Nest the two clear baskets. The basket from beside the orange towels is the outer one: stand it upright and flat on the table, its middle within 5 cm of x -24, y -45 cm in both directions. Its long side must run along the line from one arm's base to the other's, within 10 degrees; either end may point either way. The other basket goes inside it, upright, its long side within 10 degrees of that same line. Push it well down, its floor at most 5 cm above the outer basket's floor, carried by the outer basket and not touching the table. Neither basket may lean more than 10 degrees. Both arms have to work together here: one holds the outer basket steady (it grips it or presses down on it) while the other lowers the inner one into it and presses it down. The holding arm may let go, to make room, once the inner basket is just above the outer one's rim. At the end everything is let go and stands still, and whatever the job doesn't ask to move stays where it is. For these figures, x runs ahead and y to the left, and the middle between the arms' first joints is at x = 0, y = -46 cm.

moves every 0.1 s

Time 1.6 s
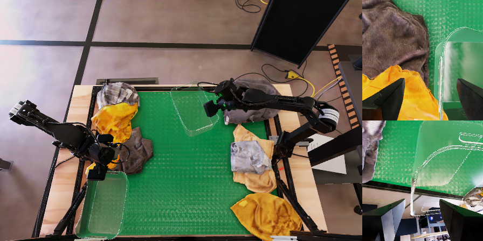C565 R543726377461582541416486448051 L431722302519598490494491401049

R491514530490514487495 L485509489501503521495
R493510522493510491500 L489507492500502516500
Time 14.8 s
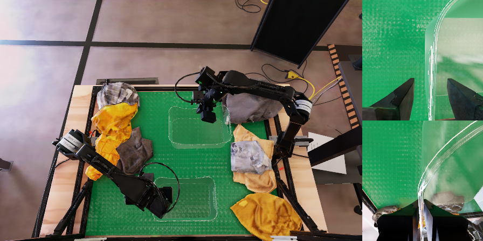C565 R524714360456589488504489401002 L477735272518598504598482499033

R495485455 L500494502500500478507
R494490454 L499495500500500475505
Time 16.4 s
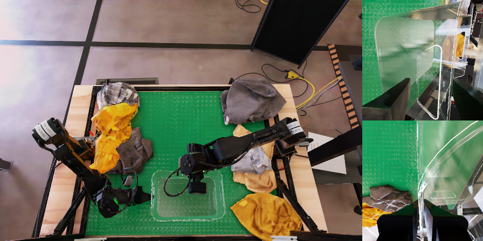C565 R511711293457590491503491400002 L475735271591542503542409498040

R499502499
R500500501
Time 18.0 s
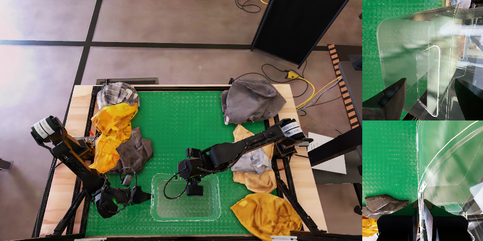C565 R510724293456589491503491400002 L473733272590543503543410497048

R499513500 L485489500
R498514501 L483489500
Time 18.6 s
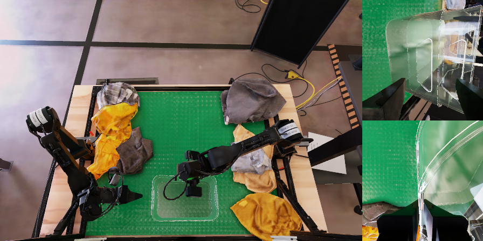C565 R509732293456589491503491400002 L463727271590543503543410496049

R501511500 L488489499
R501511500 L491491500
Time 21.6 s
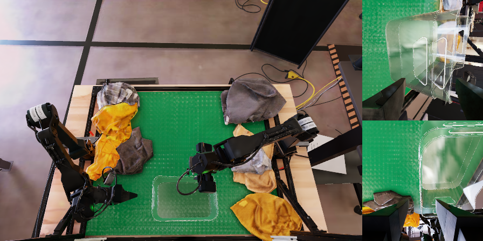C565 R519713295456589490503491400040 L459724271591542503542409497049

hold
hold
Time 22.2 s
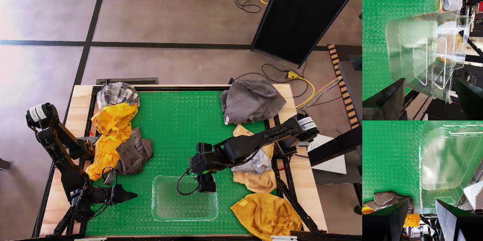C565 R520713295456589490503491400040 L459724271591542503542409497049

hold
hold
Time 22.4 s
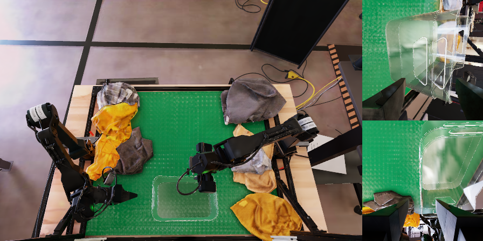C565 R520713295456589490503491400040 L459724271591542503542409497049

hold
hold
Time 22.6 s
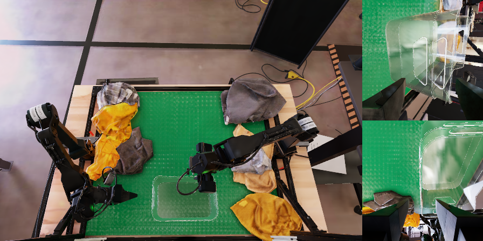C565 R520713295456589490503491400040 L459724271591542503542409497049

done
